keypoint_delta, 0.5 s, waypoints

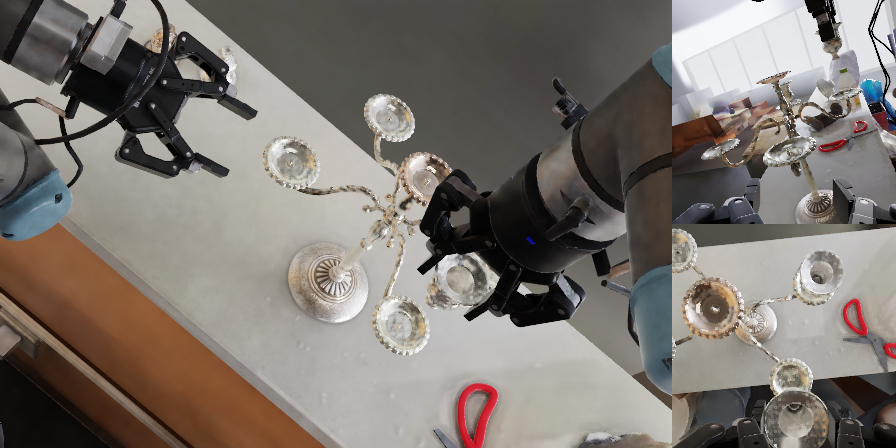R 315 538 253, 0 100 0, 75 0 -66, 51. L 142 660 430, 95 21 -22, -29 33 -90, 63. Camera 847, 32 83 45, 93 -36 0

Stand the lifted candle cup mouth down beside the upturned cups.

R500500500530500473470500527 L462477469529509592492423509
